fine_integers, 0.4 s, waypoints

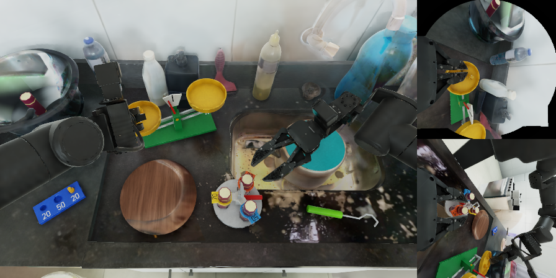R 389 32 105, -46 77 -44, 85 52 3, 41. L 546 371 110, 62 17 -77, 26 -97 -1, 9. Camera 140 162 691, 50 -1 -87, -1 -100 0
38900,3170,10510,-10018,-18351,-6702,4115,54612,37145,10989,-28414,-3705,-10355,893

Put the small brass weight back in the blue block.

38903,3190,10524,-10004,-18351,-6708,4196,53668,37790,15864,-28394,-3892,-10307,0
